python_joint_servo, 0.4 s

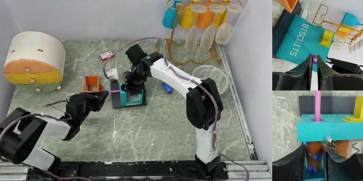R joints 37 115 97 -53 -24 -59, 333 -8 114, 1 50 -87, 99 14 9, 28. L joints -30 86 16 51 -7 -100, 321 109 110, 88 -35 -32, 35 3 94, 7. Camera -180 3 960, 52 -4 -85, -2 -100 3
right.servo_j([0.642, 2.012, 1.685, -0.917, -0.412, -1.034])
right.gripper.move(0.028)
left.servo_j([-0.516, 1.495, 0.273, 0.892, -0.130, -1.750])
left.gripper.move(0.007)

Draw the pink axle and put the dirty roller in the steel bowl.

right.servo_j([0.644, 2.008, 1.680, -0.901, -0.403, -1.033])
right.gripper.move(0.000)
left.servo_j([-0.503, 1.497, 0.250, 0.924, -0.114, -1.756])
left.gripper.move(0.000)
